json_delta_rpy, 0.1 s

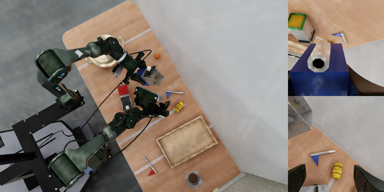R 363 -86 162, 78 9 -63, 45 -77 46, 67. L 357 47 136, 37 -70 -61, 80 57 -17, 48. Camera 213 -201 1102, 10 18 -98, 87 -49 0

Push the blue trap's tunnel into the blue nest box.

{"right": {"position": {"x": -2.0, "y": -0.8, "z": -2.5}, "rotation": {"roll": 3.2, "pitch": 2.0, "yaw": -5.1}, "grip": 0.71}, "left": {"position": {"x": 1.0, "y": 3.0, "z": -0.1}, "rotation": {"roll": 0.0, "pitch": -0.1, "yaw": 0.4}, "grip": 0.03}}
